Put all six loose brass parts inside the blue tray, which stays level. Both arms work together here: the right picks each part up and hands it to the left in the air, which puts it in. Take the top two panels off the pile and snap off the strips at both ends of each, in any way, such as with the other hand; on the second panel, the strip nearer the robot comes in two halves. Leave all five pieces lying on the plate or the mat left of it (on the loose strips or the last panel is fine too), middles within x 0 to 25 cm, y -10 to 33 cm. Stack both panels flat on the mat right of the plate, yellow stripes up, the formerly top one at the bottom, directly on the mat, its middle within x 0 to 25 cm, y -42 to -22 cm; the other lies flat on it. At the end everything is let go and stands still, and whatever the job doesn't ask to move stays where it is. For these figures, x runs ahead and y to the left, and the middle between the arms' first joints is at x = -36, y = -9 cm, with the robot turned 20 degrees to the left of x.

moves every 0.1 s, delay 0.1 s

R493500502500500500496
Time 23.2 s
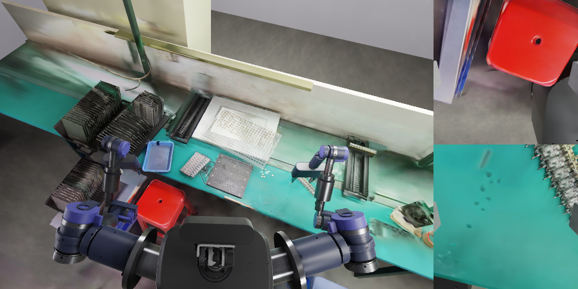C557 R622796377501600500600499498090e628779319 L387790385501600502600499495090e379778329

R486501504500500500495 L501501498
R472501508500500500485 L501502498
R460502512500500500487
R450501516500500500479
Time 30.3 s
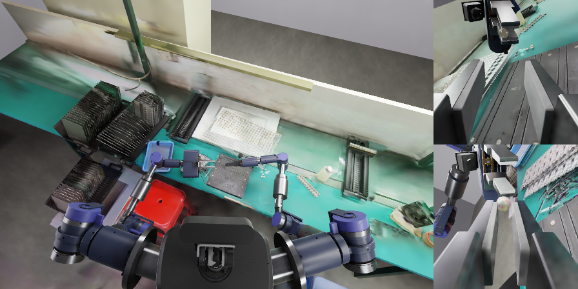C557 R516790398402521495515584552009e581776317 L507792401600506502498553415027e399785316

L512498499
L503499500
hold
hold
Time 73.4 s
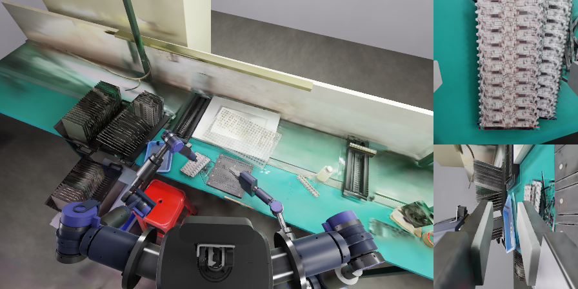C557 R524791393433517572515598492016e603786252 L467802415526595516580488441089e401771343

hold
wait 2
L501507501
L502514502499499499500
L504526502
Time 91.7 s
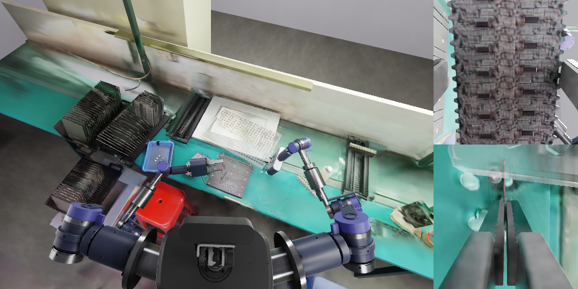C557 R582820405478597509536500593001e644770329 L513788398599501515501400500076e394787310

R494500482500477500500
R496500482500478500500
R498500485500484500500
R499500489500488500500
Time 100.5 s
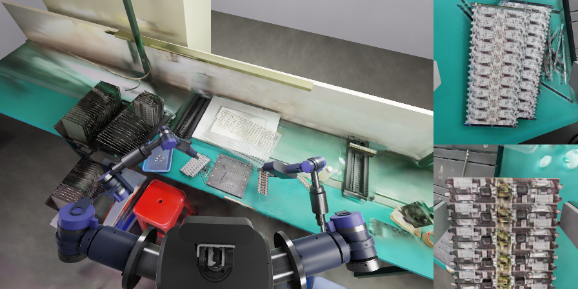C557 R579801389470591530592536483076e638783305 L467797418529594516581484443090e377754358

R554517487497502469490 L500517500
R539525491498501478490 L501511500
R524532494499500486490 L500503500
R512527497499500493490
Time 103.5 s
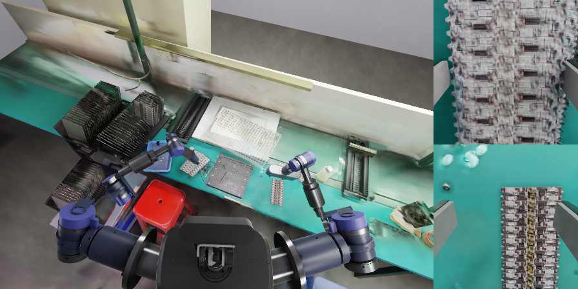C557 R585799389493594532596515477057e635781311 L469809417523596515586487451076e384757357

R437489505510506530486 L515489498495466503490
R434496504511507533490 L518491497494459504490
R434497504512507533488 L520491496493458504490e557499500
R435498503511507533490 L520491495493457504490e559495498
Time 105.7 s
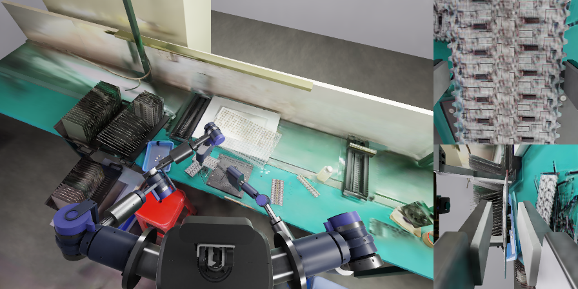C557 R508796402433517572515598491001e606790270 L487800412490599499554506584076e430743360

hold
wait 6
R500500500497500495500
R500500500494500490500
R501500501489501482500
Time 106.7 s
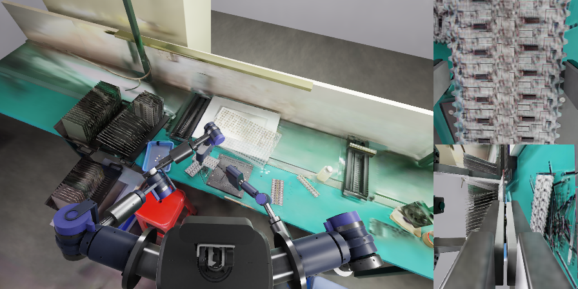C557 R507796403434523571520597488001e599789270 L487800413490599499554506584076e430743360

R502499501486501475500
R503497501489501480500e465492522 Le493496505
R504496501493500487500e497502528 Le492495506
R516502494492500485500 L499499501501505499490
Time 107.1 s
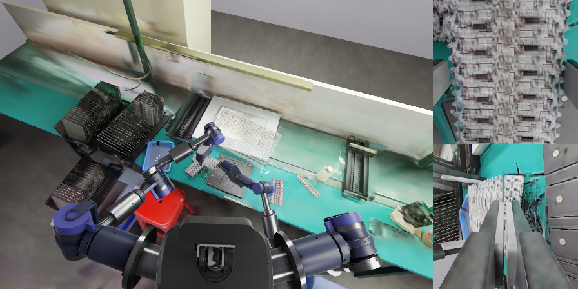C557 R508796402445553565546584471001e578784272 L487801412490599499554507584076e429742361

R526507487490500482500 L499498501502511499490
R535516484493500487500e525509514 L498499501503521499490
R543527483496501493500e548516502 L497498501504531498490
R538531487498500496500 L496498501505537497490
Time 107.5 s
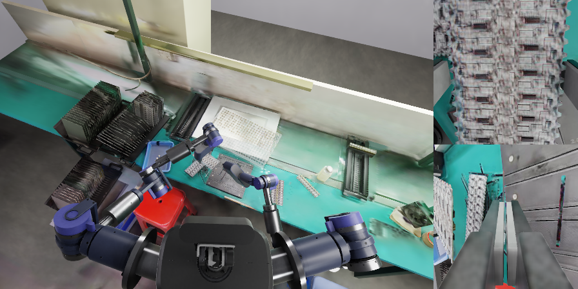C557 R522802395458570557563568462001e583786278 L487797414494600508578500563076e422744362

R530531490 L497497501506542496490
R516525495 L498498500506543497490
R506521498e520503497 L497499499506544497490
R503512499500501500514e516503502 L498501498506544497490
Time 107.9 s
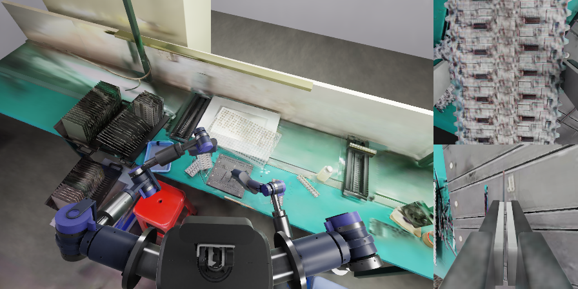C557 R529812392458572556564567462001e594788273 L487795416506598517599492509076e411747363

R502503500500501500511 L498502497506544497490
R502495499 L500503495505544497490
R502489499 L499504495505544497490
R501480500501500503500 L501504494505543497490e477500499
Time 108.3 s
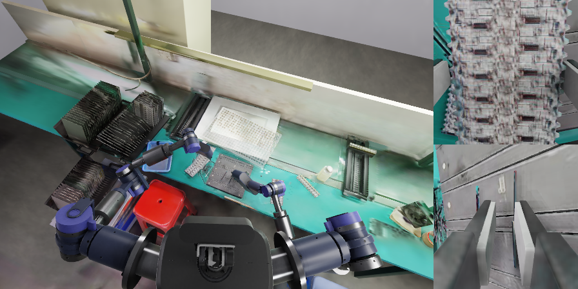C557 R530812391459572556564567462013e598789273 L487795416525595516576491436076e396748365

R500474501503500506500 L501505493505543497490e482499500
R493477503507500513500 L503506492505544497490
R486480505510500518500 L503506492505544497490
R482482506513501523500 L504507491505543497490
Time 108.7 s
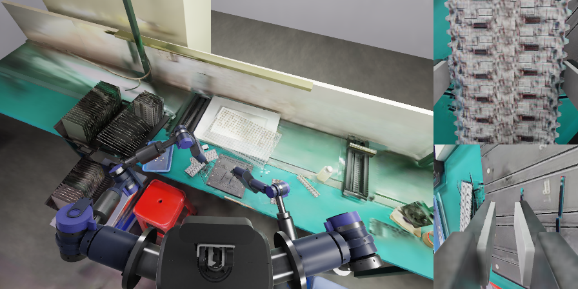C557 R526800393447556563550581470013e602789270 L489797414537593503517497401076e390746366

R478481507515501527500 L505506491504542497490
R477485508512501524500 L504506491503538497490
R477489509510500519500 L505505491503534497490e514493505
R474496512506500511504 L503505493502523499490e512497503
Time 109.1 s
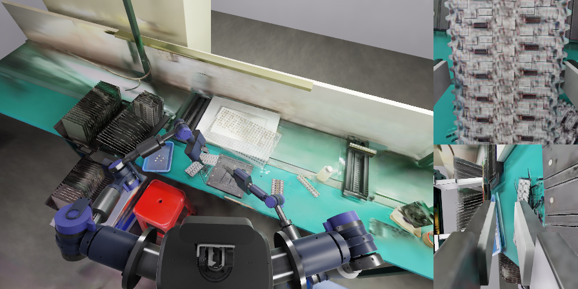C557 R517794396434525571522597487012e613789266 L489799413539592490465505407076e391742368

R473501515502500506500 L502503494501513499490
R479502512 L501502495500506499490
R486500509 L500502496
R493500504 L499502496
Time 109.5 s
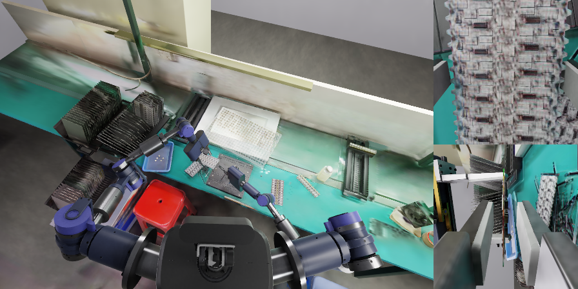C557 R508795402433517572515598491016e615790275 L490799412538591486448508415076e394742369

L499502496
L500502496
L499502496
L499501497
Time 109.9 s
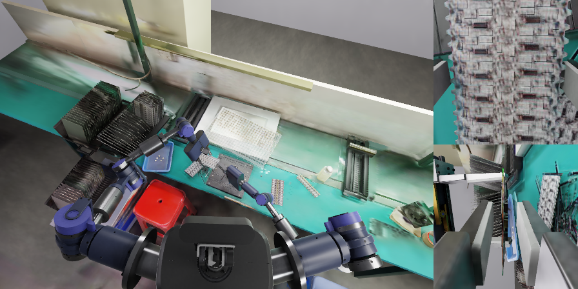C557 R507795403433516572515599491016e614790276 L491799411538591485448508415076e394742369

L500501498
hold
hold
hold
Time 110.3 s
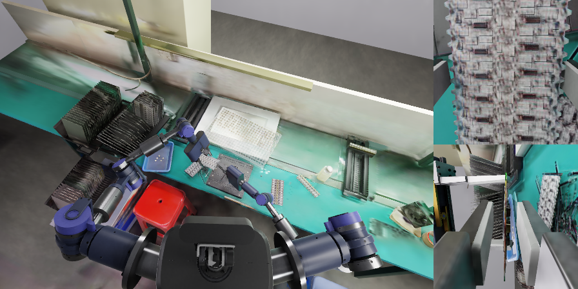C557 R507795403433516572515599491016e614790276 L491800410538591484448507415076e394742369

hold
R502499496500501499500
R504499491
R500501496
R495502503
R496501503
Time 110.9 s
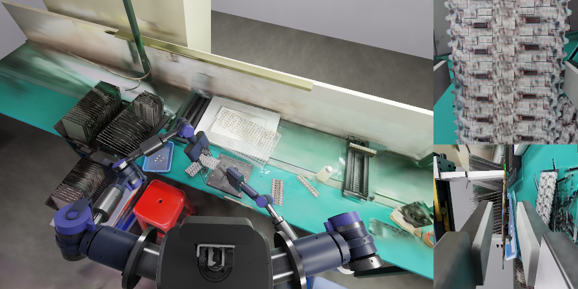C557 R507795401433517572516598491016e613790273 L491800410538591484448507415076e394742369

hold
hold
hold
R500500500500501500484
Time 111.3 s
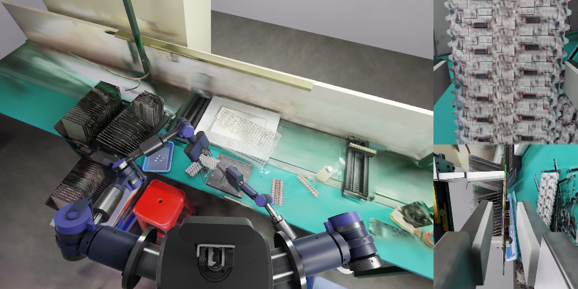C557 R507795401433517573516598491016e612790274 L491800410538591484448507415076e394742369

R500500500500501500484
hold
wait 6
R500500500498500496500
R500500500495500491500
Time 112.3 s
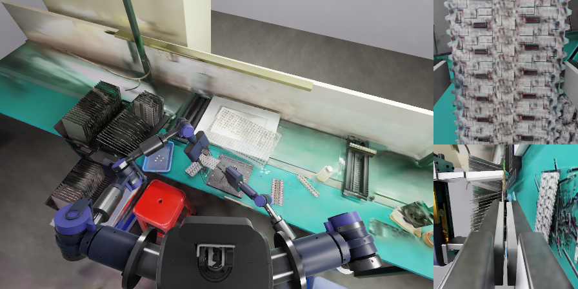C557 R506795402434518573517598490002e608790273 L491800411538591484448507415076e394742369

R500498500490500484500
R499499499486500478500
R498497498488500481500
R499494500492500486500e484498528
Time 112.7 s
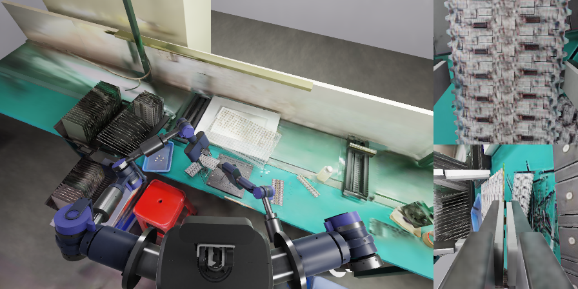C557 R506795401444549567543586473002e584786271 L490800410537591484448507415076e394742369

R507499494493499487500e505504530 L500499500498499500490
R518503491493499486500 L500498500495497499490
R530511486492500487500 L500497499492493497490
R540517483492500488500e527508514 L500496498489490495490
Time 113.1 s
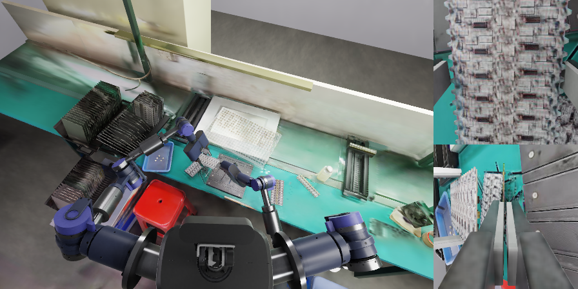C557 R513798396454567559559572464002e584786278 L491799411541589481453502412076e394742369

R542521483496500494500e544511501 L500494498484487493490
R545525485 L500492498480484492490
R537527488 L500491497478482492490
R525526491 L500491497477480491490
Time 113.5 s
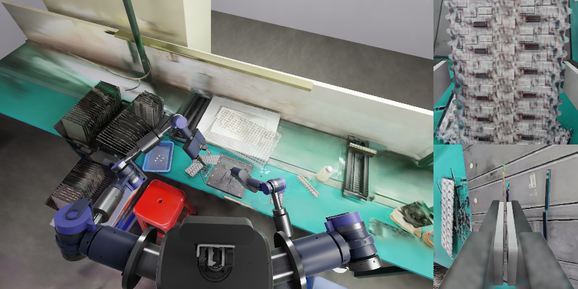C557 R529806391458571557563567461002e596789277 L492795410554579470471485406076e393743368

R513521495 L500491497477480490490
R505518497 L500491497477481490490
R501509499499500500514 L503492496477480490490
R500502500499500500511 L505493496477480491490
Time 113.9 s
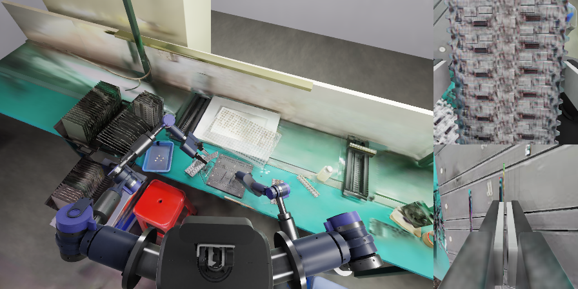C557 R534813389459571557563567461010e602789271 L492791408576556466498449414076e387752362

R504493499500500500507 L508496494476481491490e493530474
R507487497 L512497493477481490490e495533468
R510477499501498504517 L516498492477480490490
R512468501502497507515 L518499491477480490490
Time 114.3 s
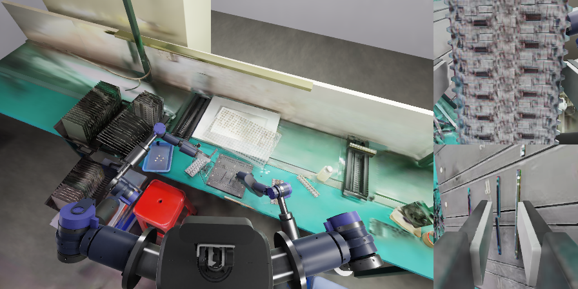C557 R536810388457571556563568462023e604789272 L496789407589536474512425435076e383762351

R506471510505493515520 L521501488477480490490
R498477518507489522516 L524504487476480490490
R495479526509485531526 L523503489478482491490
R489478528510482536522 L521504488479483492490
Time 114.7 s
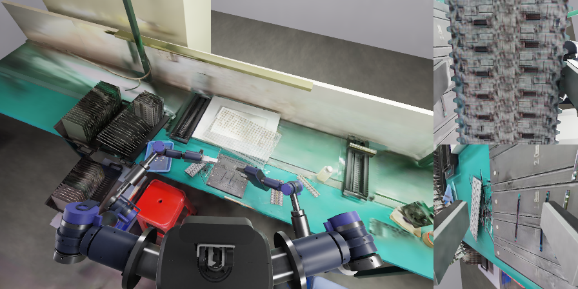C557 R536797393433551554547585478057e615790275 L505788402598517493514406470076e382775334

R498486523506490525506 L512503493489491495490e509514473
R495485523504492522514e487501522 L509501496493494497490e509510480
R485484522506488524514 L513501495489491496490
R473489517504491518508 L510500496492492496490
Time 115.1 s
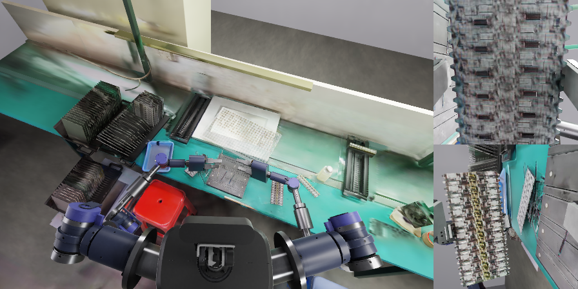C557 R534792403411516543516599496084e619789283 L511788400599509508510401491076e384782322

R465493513502495511505 L507501496494495497490
R470496506501498505500 L504501498497498499490
R479497504
R489499501
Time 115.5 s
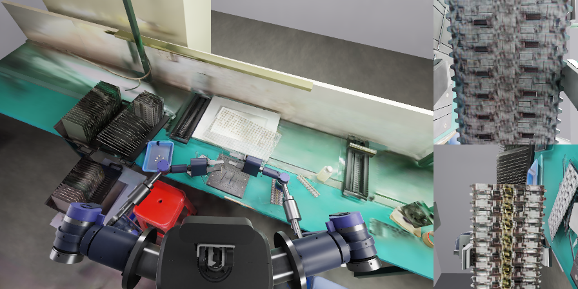C557 R521788408407500538501600501090e609789293 L513789397599507513507400499076e385784315

R497499500
hold
hold
R495500500500499501500
R491500501
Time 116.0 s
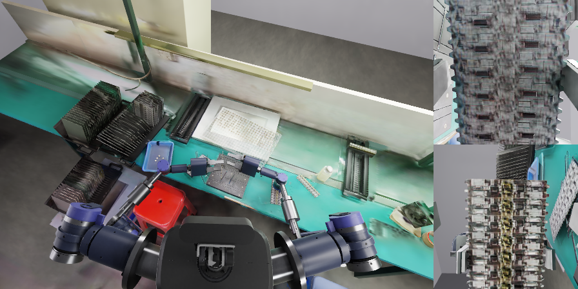C557 R520789408407500537501600501090e607789293 L513789398599507513507400499076e385784315

R487500502500499500500
R484500502500498500500
R486500501
R489500501
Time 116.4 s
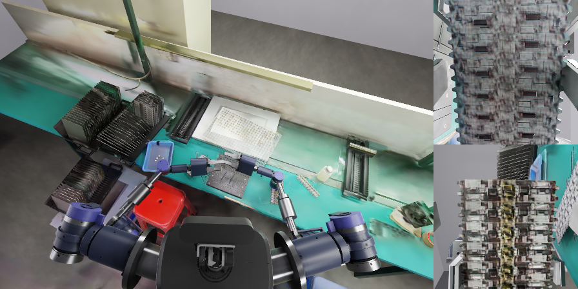C557 R514788409406499535500600501090e605788296 L513789398599507513507400499076e385784315

R494500501500499500472
R498500500500499500472
R500500500500500500487
R500500500500500500488
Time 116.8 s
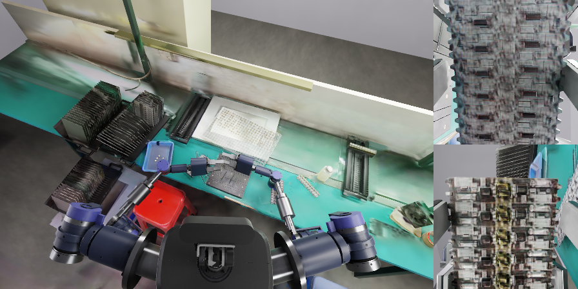C557 R512789410406500535500600501076e603788297 L513789398599507514507400499076e385784315

R500500500500500500488
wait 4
L500500500500500500515
L500500500500500500515
L500500500500500500506
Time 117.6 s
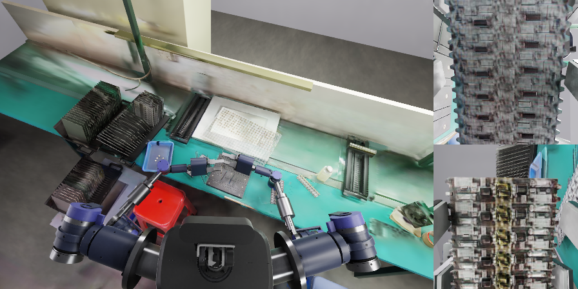C557 R512789410406500535500600501076e603788297 L513789398599507514507400499090e385784315

hold
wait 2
L492500500
L484500501
R508500499 L476500502503500500500
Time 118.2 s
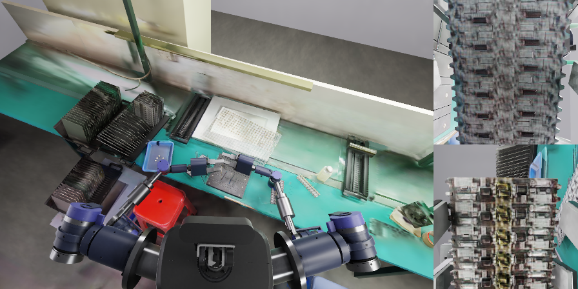C557 R512789410406500535500600501076e604788297 L512788398599507513507400499090e384784315

R516500499 L469501502506501500500
R532501496499500494490 L476502502514502502494
R547505493498501488490 L486502503522502503494
R558509488498502475490 L492503503533503503489e510503496
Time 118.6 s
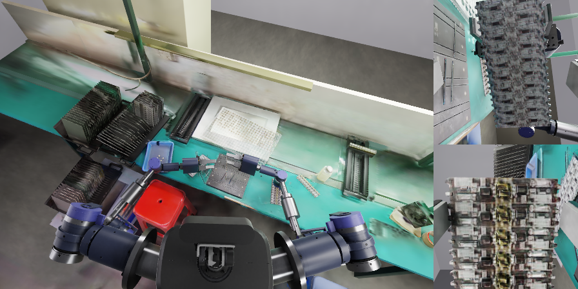C557 R521788408406505535505600500076e612788296 L501789399599507512509402481086e380784314

R563513483497502465490 L494503503541504503491e515503497
R566513482498501462490e563487510 L495503503543504504488
R567515483497502462490e549484519 L495504503544504504490
R567514484497502462490 L495503503545504504488
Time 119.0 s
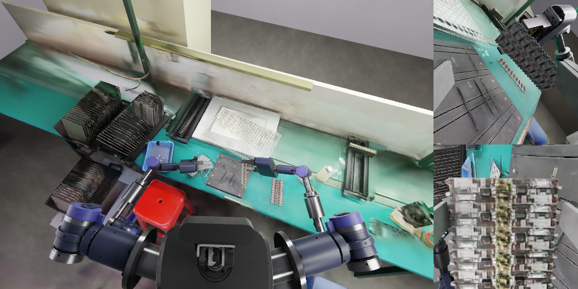C557 R551795398425557534557581490076e639783298 L498791400600504509509440421069e383785314

R566509484497502462490 L495503503544504504490
R566509483497502462490 L495504504544504505488
R566509484497501462490 L494504504545504505490e511499506
R560512485496501465490e504487530 L496503503541504504489e512500505
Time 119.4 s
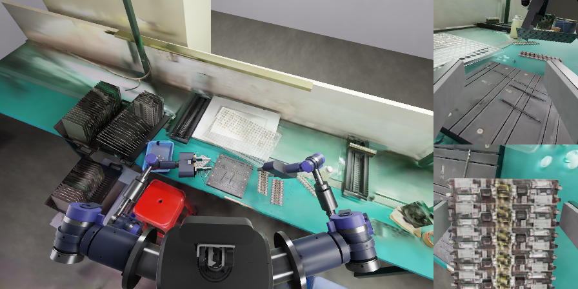C557 R579800389470591530592536484076e652776310 L496793402600504505504508400052e386784317

R554515487497502469490e499493520 L498502503537504503491
R537523492499502479490 L508501502527503503490
R523532494499501487490 L516499501518502502492
R512527497499500493490 L527497499510501501489
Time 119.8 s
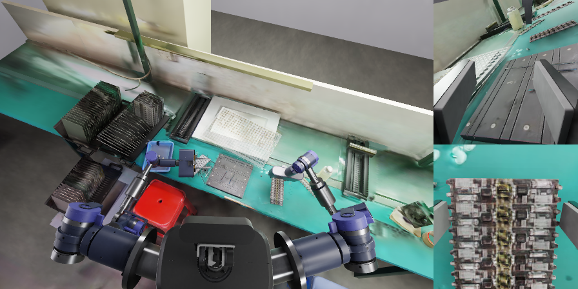C557 R595807385500596527598505481076e653773316 L497793403600506502499546411039e390784318

R504520498 L536496498504500500491
R501510499 L530496497501500500494
R500503499 L520497498
L510498499
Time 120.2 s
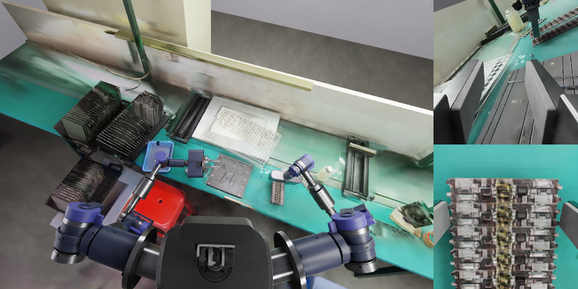C557 R597814384504596526598501480076e654774313 L510792401600506502499552414028e397784319

L503499500
hold
hold
R500503500
R500506500
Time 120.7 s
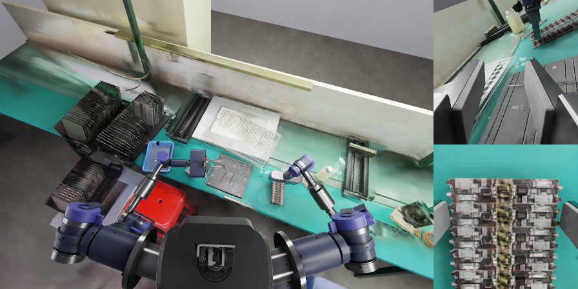C557 R597815385504596526598501480076e654774313 L512791401600506502499552414027e398784319

R500507500
R500507500
R500504500500500500516
R500501500500500500516
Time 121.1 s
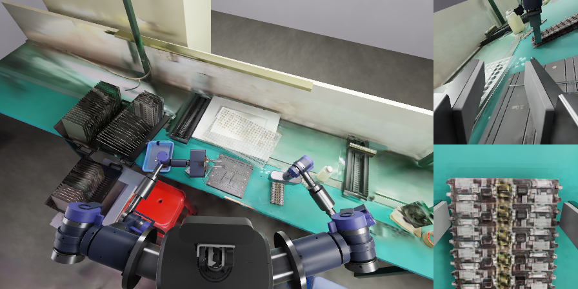C557 R597817385505596526598501480085e655774312 L512791401600506502499552414027e398784319

R500500500500500500505
hold
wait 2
R500493500
R500486500
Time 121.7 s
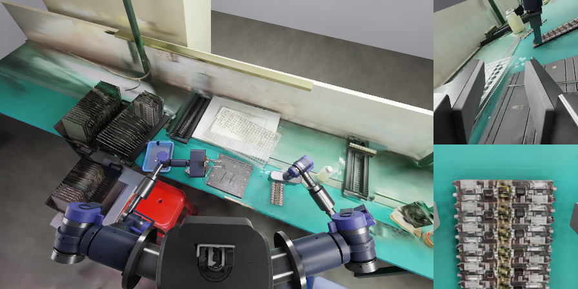C557 R597817384505596526598500480091e655774313 L512791401600506502499552414027e398784319

R500476500499499500500
R498467502499497499500
R493475504498490498491
R490484505496484498491
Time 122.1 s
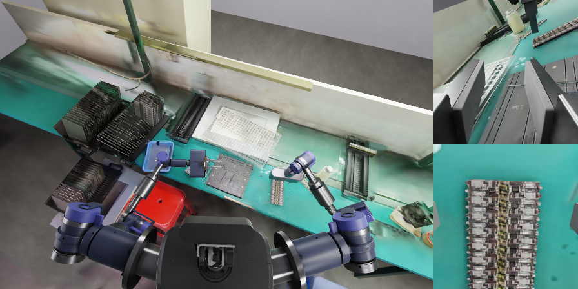C557 R596806385504597524599498488085e653771320 L512791401600506502499552414027e398784319

R486492507493474496484
R480496510491466494486
R479498511490462493479e479487535
R478497513489460493483e475485536
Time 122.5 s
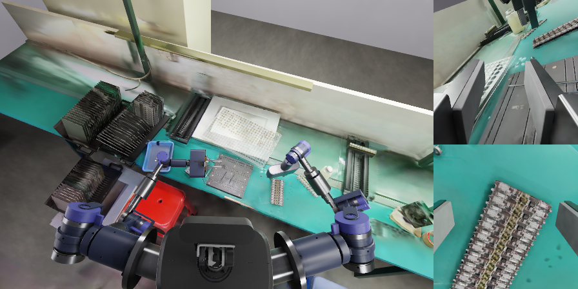C557 R590804388504599513592491538059e648766333 L512791401600506502499552414027e398784319

R475498512488460493479
R475498512489459493483
R479498511490464494482
R481498510491468494486
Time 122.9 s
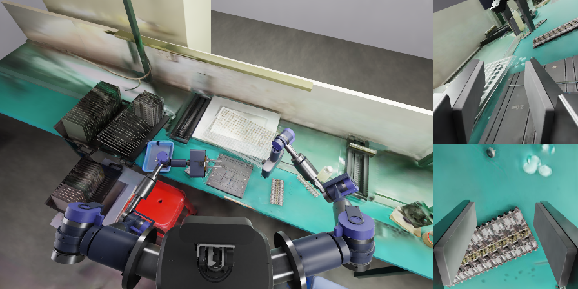C557 R580804393511599499553495585030e638759347 L512791401600506502499552414027e398784319

R486504507494477496490
R490509505496485498494e483502503
R495513502498492499500e487508496
R498516500
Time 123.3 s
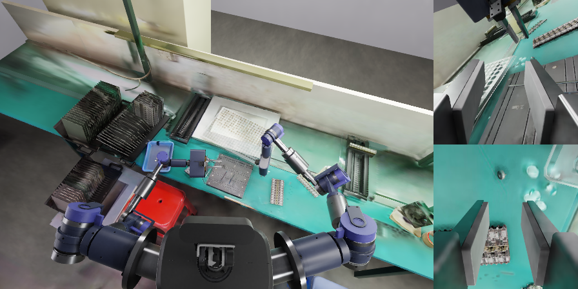C557 R575807396516599496528500596022e631756353 L512791401600506502499552414027e398784319

R500509499
hold
hold
hold
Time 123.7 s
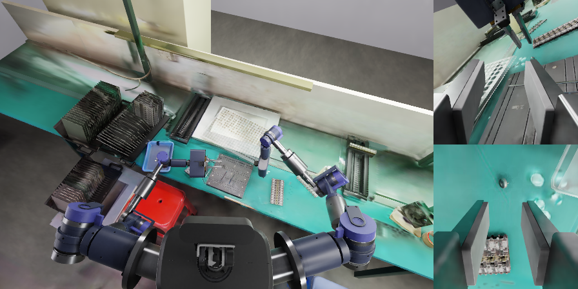C557 R575809396516599496529500596022e630758351 L512791401600506502499552414027e398784319

R499504500500495499500
R499507500500489499500
R499512500500492500500
R500516499500496500500
R500510499
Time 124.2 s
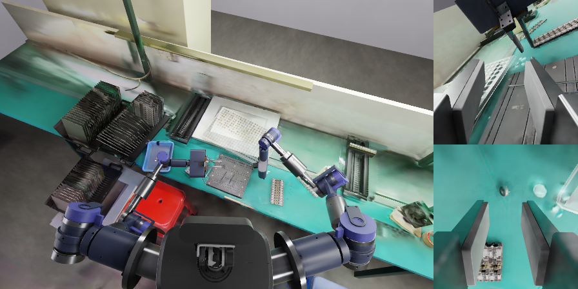C557 R574814396517599498517499599022e630758351 L512791401600506502499552414027e398784319

R500502500e498505496
Re498504497
hold
hold
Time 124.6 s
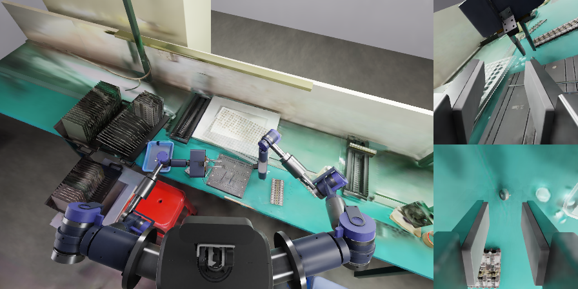C557 R575815396517599498517499599022e630760350 L512791401600506502499552414027e398784319

hold
R501505500
R501510499
R500511499
R500510500
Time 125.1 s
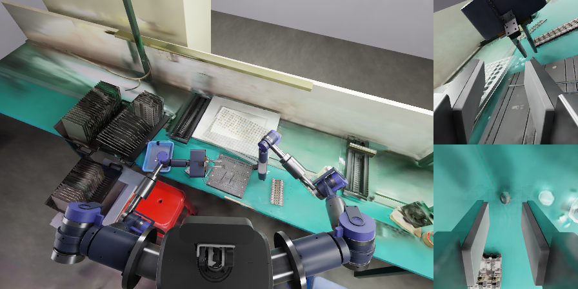C557 R575818396517599498517499599022e630760349 L512791401600506502499552414027e398784319

R500506500500500500485
R500501500500500500485
hold
hold
